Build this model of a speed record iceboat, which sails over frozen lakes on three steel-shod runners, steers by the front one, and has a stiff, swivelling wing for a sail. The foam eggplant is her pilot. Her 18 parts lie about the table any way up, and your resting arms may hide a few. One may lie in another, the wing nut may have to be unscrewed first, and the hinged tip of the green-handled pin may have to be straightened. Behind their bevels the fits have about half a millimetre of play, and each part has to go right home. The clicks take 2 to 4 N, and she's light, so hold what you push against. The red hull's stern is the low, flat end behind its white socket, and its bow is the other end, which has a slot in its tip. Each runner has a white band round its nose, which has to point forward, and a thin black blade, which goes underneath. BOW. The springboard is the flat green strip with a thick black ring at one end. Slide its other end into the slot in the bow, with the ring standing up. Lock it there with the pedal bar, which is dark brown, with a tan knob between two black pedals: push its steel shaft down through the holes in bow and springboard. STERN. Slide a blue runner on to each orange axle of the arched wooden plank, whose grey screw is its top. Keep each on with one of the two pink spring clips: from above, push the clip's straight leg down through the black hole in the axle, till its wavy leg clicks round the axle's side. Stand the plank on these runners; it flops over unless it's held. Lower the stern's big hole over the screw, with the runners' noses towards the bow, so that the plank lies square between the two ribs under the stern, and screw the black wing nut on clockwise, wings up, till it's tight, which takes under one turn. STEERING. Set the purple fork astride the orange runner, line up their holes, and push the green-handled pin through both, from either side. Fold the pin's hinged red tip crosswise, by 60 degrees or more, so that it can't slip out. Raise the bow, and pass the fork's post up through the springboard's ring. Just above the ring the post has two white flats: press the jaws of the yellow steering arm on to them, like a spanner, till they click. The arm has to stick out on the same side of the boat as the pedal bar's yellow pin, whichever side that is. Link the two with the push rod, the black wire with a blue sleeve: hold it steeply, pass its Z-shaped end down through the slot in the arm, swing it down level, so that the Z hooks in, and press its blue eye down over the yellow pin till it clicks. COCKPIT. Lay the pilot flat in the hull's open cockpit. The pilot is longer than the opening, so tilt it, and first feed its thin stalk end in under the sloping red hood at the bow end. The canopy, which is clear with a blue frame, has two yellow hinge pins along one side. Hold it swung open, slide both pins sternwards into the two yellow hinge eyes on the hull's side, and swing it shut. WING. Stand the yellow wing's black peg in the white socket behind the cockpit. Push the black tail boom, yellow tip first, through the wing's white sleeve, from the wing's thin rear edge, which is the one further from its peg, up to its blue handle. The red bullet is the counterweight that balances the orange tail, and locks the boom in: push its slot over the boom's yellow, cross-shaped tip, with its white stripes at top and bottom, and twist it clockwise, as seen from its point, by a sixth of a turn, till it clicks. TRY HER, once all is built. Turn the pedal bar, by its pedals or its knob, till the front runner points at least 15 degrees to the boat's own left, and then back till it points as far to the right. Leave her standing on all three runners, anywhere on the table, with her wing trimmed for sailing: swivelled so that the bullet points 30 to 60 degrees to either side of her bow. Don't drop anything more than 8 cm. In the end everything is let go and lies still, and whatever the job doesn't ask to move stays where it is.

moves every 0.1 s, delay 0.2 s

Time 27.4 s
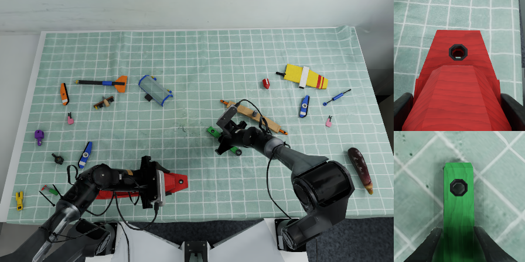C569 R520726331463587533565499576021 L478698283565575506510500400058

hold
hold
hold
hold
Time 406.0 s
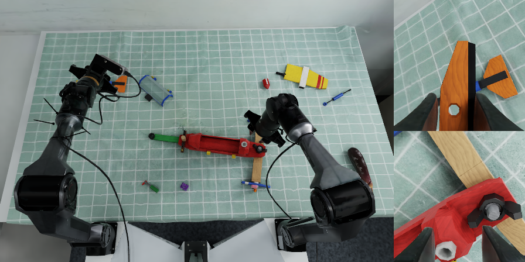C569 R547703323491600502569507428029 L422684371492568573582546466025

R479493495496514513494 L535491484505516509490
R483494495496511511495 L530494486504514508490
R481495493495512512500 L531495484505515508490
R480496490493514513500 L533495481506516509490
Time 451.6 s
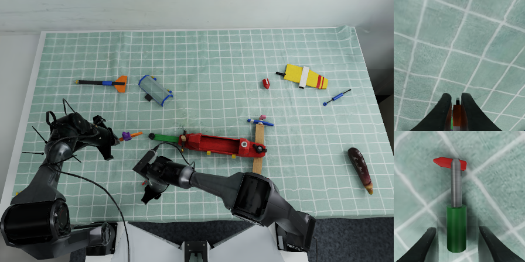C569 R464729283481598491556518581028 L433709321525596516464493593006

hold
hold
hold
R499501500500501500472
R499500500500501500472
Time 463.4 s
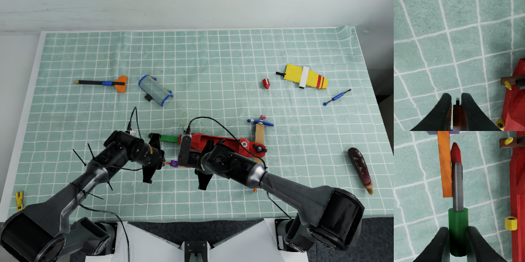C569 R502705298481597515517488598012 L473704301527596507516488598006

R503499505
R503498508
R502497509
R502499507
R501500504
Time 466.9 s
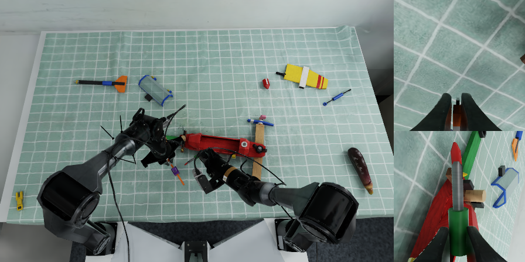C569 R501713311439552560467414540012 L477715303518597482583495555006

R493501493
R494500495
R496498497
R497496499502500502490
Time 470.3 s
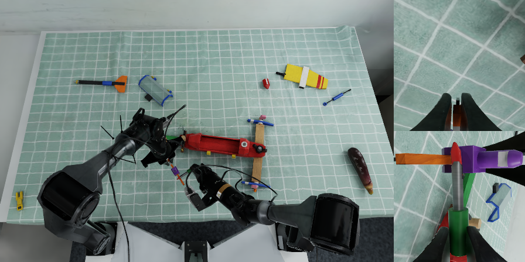C569 R496710299439550561468413538012 L477715303518597482583495555006

hold
hold
hold
hold
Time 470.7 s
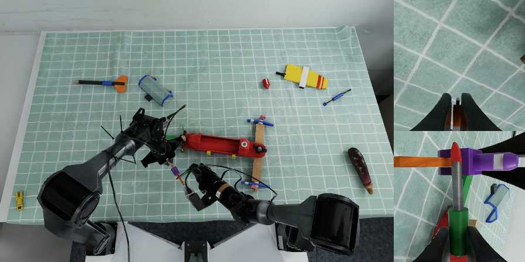C569 R495710299438549561468413538012 L477715303518597482583495555006

R505500503500501500490
R510499505501502501490
R514499508
R517498510501503501490
R512502511
R506504512
R503504509
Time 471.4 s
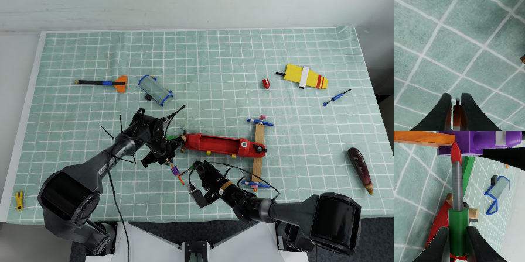C569 R499710302440549564469413538012 L477715303518597482583495555006

R501507507
R500507506
R499506506
R498504506
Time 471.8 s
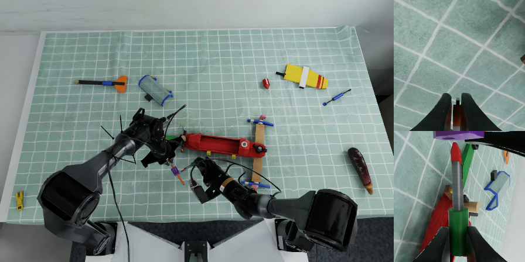C569 R499712305440549564469413538012 L477715303518597482583495555006

R496503507
R496503506
R496502504
R496500501
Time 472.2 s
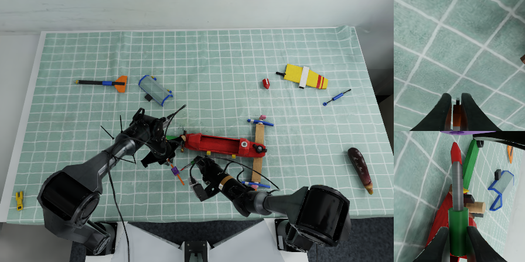C569 R498714307441549564469413538012 L477715303518597482583495555006

R497499500
R498499500
hold
hold
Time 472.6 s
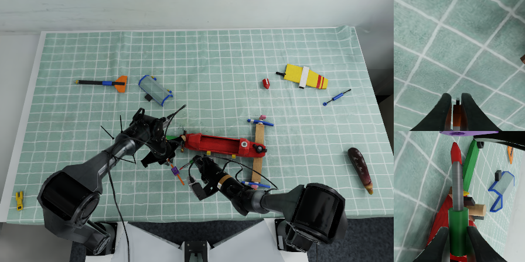C569 R498714307440549564469413538012 L477715303518597482583495555006

hold
hold
hold
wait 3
R499500499500500500507
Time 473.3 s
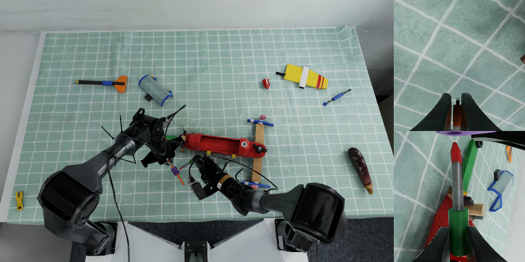C569 R498714307440548564470412538012 L477715303518597482583495555006

R498499498
R497500498
R496500498
R496501498
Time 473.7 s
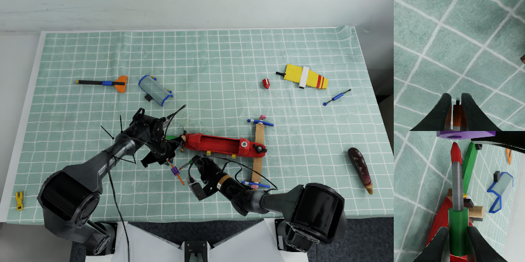C569 R497714307440548564470412538013 L477715303518597482583495555006

R496501498
R496500498
R495500497
R495500497
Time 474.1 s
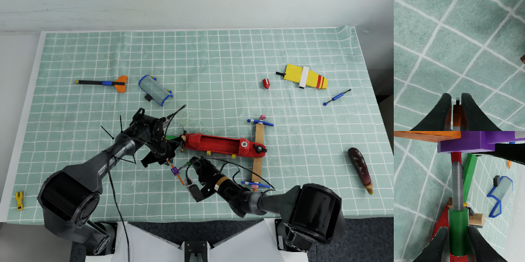C569 R495714306439548563470412538013 L477715303518597482583495555006

R496501498
R498500499
hold
hold
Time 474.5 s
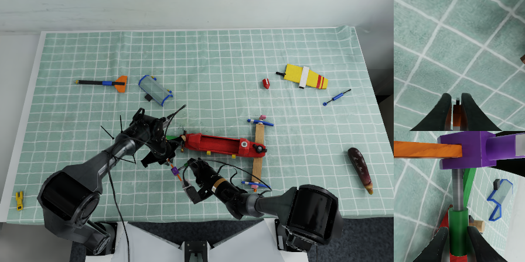C569 R493714304440548564470412538013 L477715303518597482583495555006

hold
hold
R500500501
R499500501
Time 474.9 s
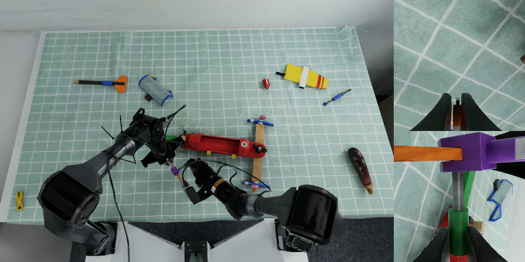C569 R493714304440548564470412538013 L477715303518597482583495555006

R496500499
R495501497
R492501495
R491501495
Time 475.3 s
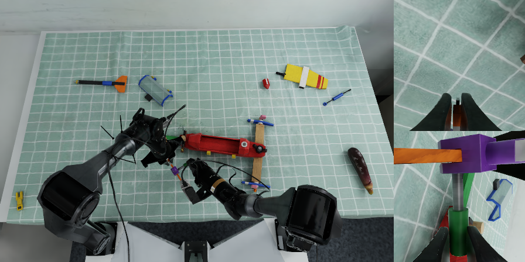C569 R492714304440548564470412538013 L477715303518597482583495555006

R493500496
R494500496
R494500496
R493501496
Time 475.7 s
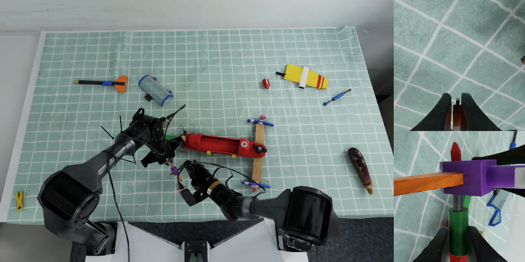C569 R490714303440548564470412538013 L477715304518597482583495555006

R493501496
R493501496
R494500497
R496500498
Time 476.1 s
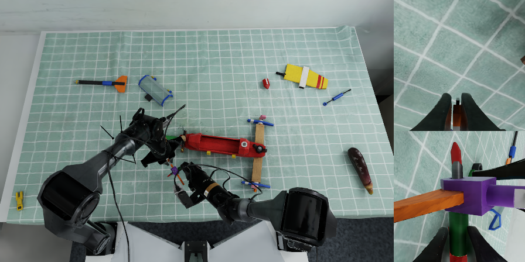C569 R487715301440548564470412538013 L477715304518597482583495555006

R497500498
R497500498
R497500498
R498500498
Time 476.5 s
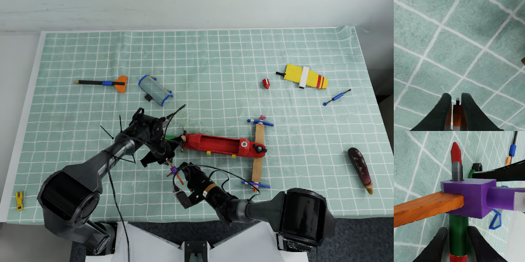C569 R487715301441548565470412538013 L476715303517597482584495554006

R498500498
R498500498
R498500499
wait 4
R501500500
R502500501
R502500501500500500517
R502500500500500500517
R503500501500500500509
R504501502
R505501503
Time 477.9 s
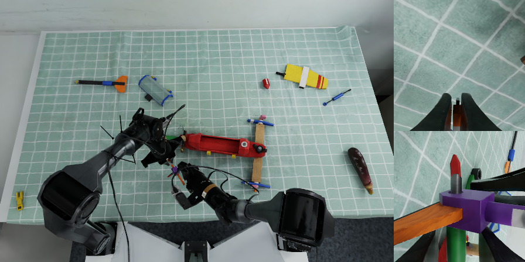C569 R486714300440548564470412537029 L477715303519597482583495556006

R505501502
R504501502
R504501502
R504501501
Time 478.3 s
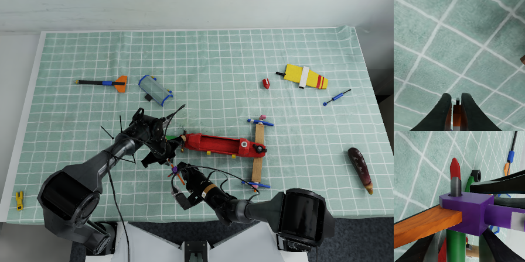C569 R486714300439547564470412537029 L477715303519597482583495556006

R504501501
R503500501
hold
hold
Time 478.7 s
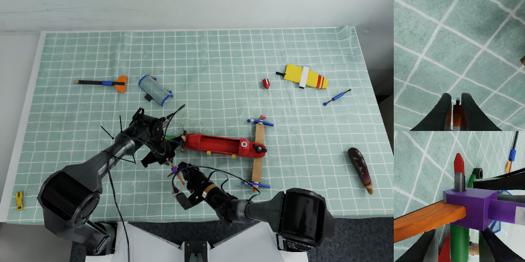C569 R487715301440548564469412537029 L477715304518597482583495556006

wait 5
R502498497
R505496494
R512491486499501500500 L497498504502498500496
R518487480 L493495508504495500495
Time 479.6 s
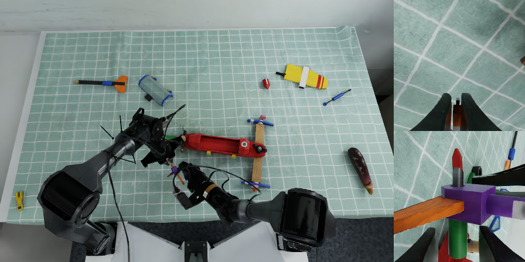C569 R488714301440548564470412537029 L477715304518597482583495555006

R522487482497504505514 L490490514509490498495
R524489486495507509514 L487485518514486497495
R521491493493509513515 L488483518516484495495
R518491498492510516509 L490483517516484494495
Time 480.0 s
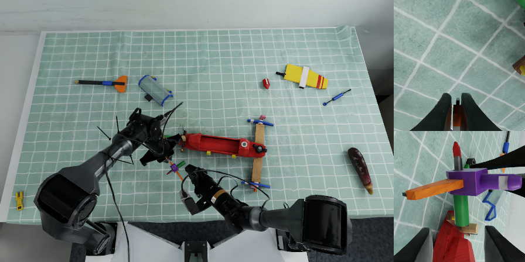C569 R495709295441546566476412541042 L476713307521597492579488560006

R514493503492511518513 L493483515516485492496
R511494505492511518509 L496483514516485491496
R507494507492510518510 L499483512516486490496
R505495509493509518506 L502483511516486488496
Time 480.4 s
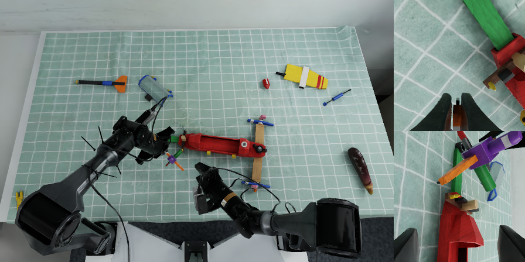C569 R501706296442541570499413550060 L474707313528595514568471567006

R500497513493508518500 L509485507515488486496
R496501517494508517500 L516486504514490484496
R494504514496505510500 L524496497510495485496
R492504510498502505500 L526503493505498488495
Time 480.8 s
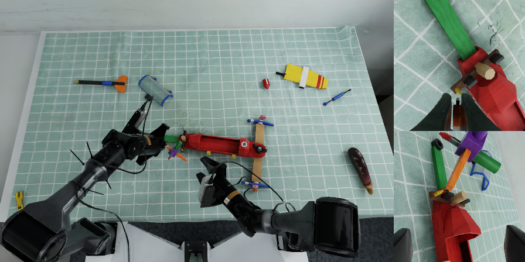C569 R502705301442535574523420556065 L476702316536587534554450568006

R491502507 L524508491502500491496
R491502506500499502500 L520508492501501494495
R492501504 L512508494500500496496
R493501502 L508510494499500498496
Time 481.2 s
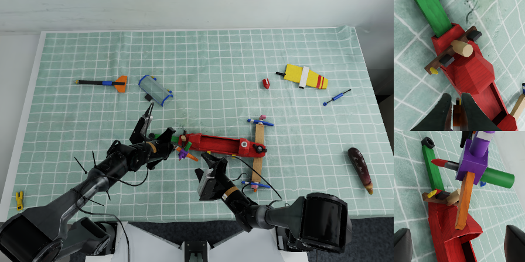C569 R501706303443534575528423557065 L484702314546580539548441565006

R494500501 L506511494499501499496
R494500501 L506512494
R494501501 L505511495498501500496
R494501500 L505510495
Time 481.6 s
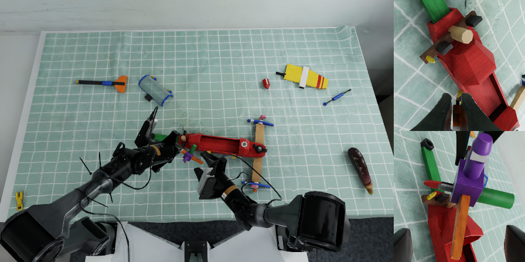C569 R501706304442534574528423557065 L487704312548579538548440564006

R496500500 L504510495498501500496
R498500500 L505510495
L503509497
L501507497
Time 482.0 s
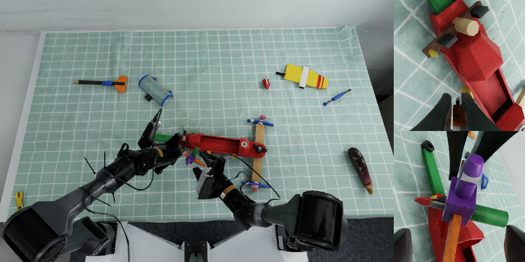C569 R500706304442533574528423557065 L489706311549579536549441564006

L499505498
L498505498
L498505499
L498505499
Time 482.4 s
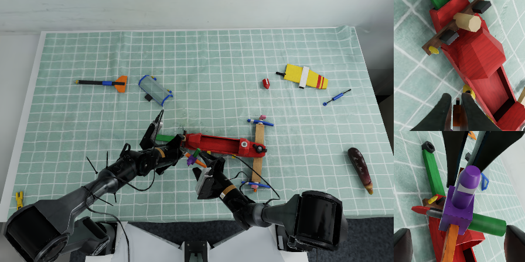C569 R500706304442533574528423557065 L490707311549579536549441564006

L499504499
L499502499
hold
hold
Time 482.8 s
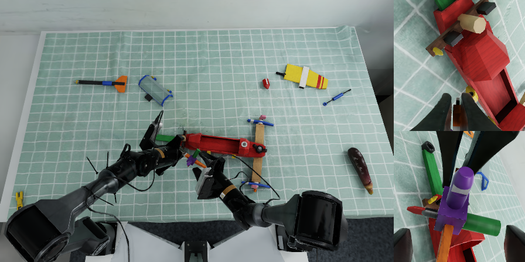C569 R500706304442533574528423557065 L489708311549580536549441565006

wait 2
R498501504
R495503509
R494504513501499501500
R494505514
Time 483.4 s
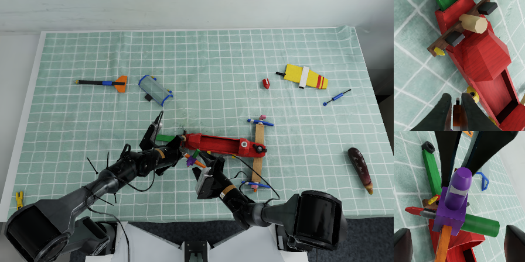C569 R499706305442533574528423557065 L489708311549580536549441565006

R495503510501498501500
R495502506
R496503502
R496502501498501503500
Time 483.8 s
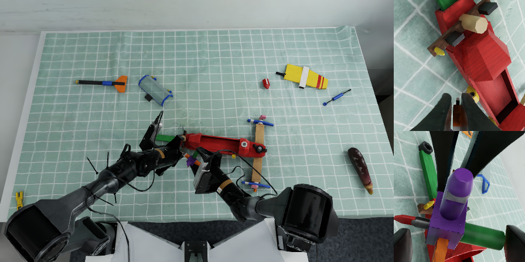C569 R497708308440532573528422557065 L489708311549580536549441565006

R497500500496502506500
R497499499495503508500
R497498498494503508500
R497498498494503508500
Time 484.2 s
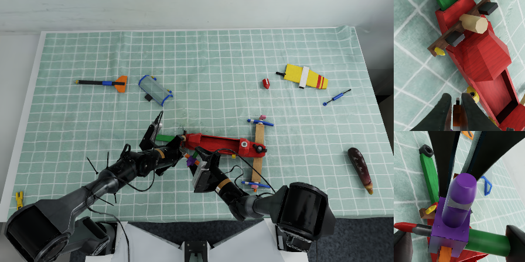C569 R496709309440532573531425558065 L489708310549580536548441565006

R498498498493504508500
R498498498493504509500
R497498498493504509500
R498498498493503508500
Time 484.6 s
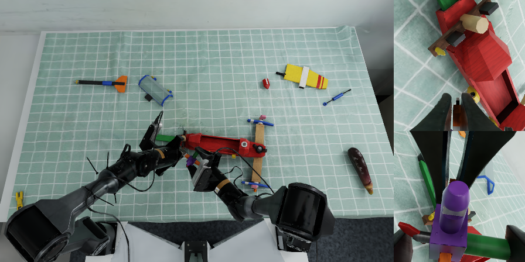C569 R495708308440531573540433562065 L489708310549580536549441565006

R498497499493503508500
R499498499493503507500
R499497499494503506500
R500497499495503505500
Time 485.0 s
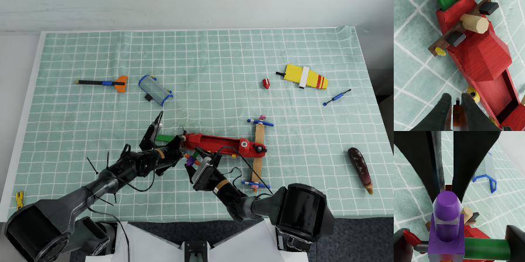C569 R494708308440531573547440564065 L489708310549580536549441565006

R500497499495502505500
R501497500496502503500
R501498500497501502500
R501498499
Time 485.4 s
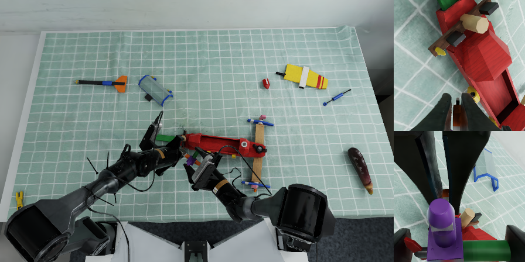C569 R494707308440531573552446566065 L489708310549580536549442565006

hold
hold
hold
hold
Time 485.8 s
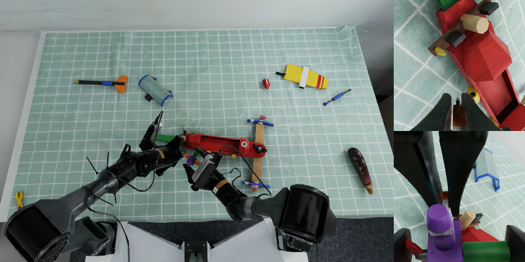C569 R494707308439531573553447566065 L489708310549580536548442565006

R501500500500500500495
R502499500500500500495
R501499500500500500495
R501501500500500499495
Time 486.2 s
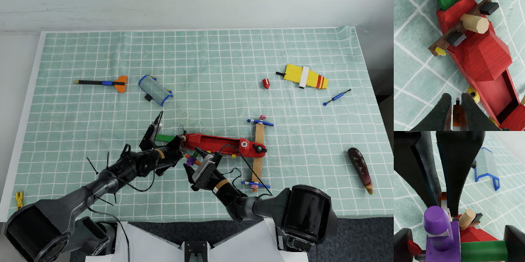C569 R494706308440531573553447566061 L489708310549580535548442565006

R501501500500500499495
R501501500500500499495
R500501500500500499507
R500501500500500499514
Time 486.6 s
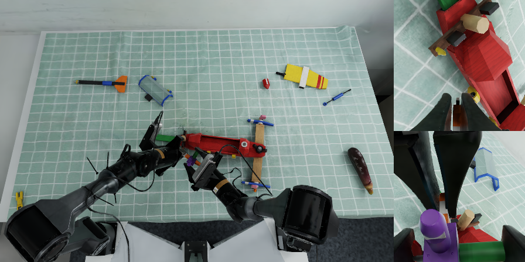C569 R494706308440531573553448566060 L489708310549580535548442565006

R500501499500499500510
hold
R501500499
R504499495
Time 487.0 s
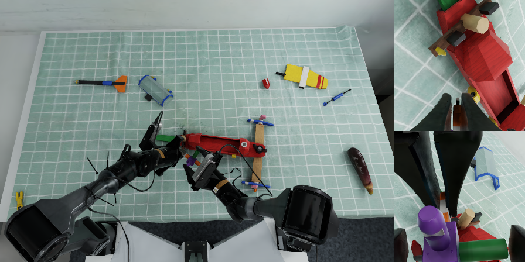C569 R494706308440532573553448567071 L489708310549580535548442565006

R506498492
R507497491
R506497492
R506497494
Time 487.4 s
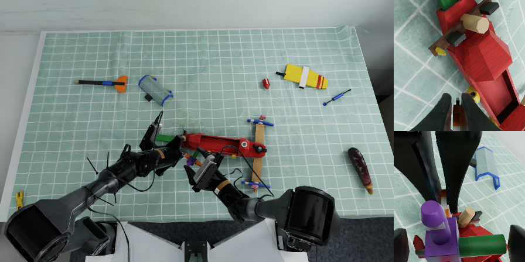C569 R495706306439532572553448567071 L489708310549580535548442565006

R507497494
R507497494
R507497494
R505498496
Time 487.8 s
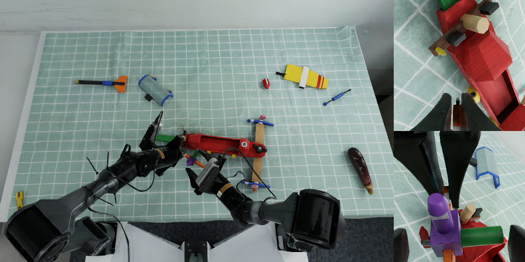C569 R497705304439532572553448567071 L489708310549580535548442565006

R503499498
R502499500
R502499500
R502499500
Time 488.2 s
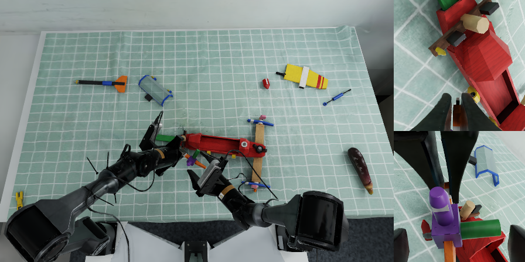C569 R498705303439532573553449567071 L489708310549580535548442565006

R502499500
hold
hold
hold
hold
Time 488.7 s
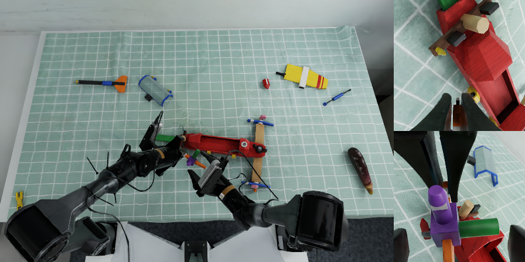C569 R498705303439532573553448567071 L489708310549580535548442565006

hold
L493498505496498501496
L487495510493495502496
L475495515489491504496
L466497518486487505495
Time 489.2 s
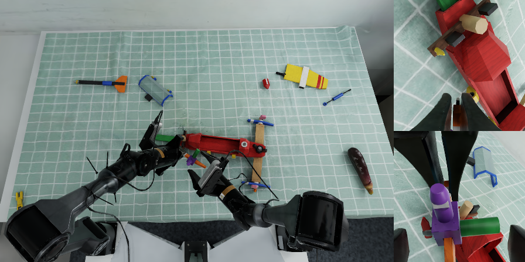C569 R498704303439531573553448567071 L488707312548581535547443567006

L473501512488490505496
R493503500497500499495 L470503509487490505496
R486507500493499498495 L466505510486488506496
R486506499493499499495 L472505507488490505496
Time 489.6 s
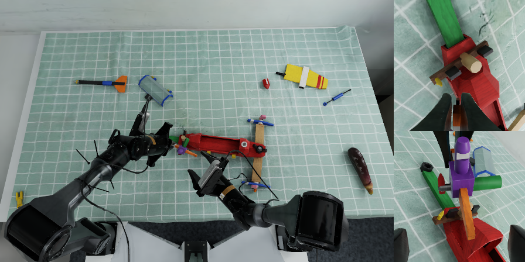C569 R498705303439531573553448567069 L480705318541585532541452577006

R476510500489497498495 L471506506488490505495
R466512500486495498495 L469507505488489505496
R466513501486495497495 L472507504489489505496
R463515502485494496495 L469509504488488505495
